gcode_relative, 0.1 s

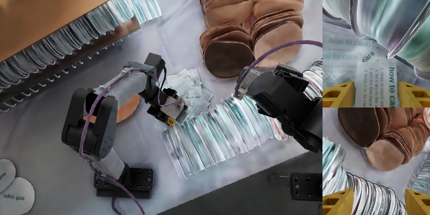R 249 -120 254, 66 6 -75, 71 -39 59, 49. L 210 138 23, -37 -50 -78, -85 53 5, 42. Camera 39 21 932, 21 18 -96, 4 -98 -18

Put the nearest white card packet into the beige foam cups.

T1 G91 G1 X0.0 Y0.0 Z0.0 A0.0 B0.0 C0.0 S49.5
T2 G91 G1 X-0.4 Y0.1 Z-0.1 A0.0 B0.0 C0.0 S37.6
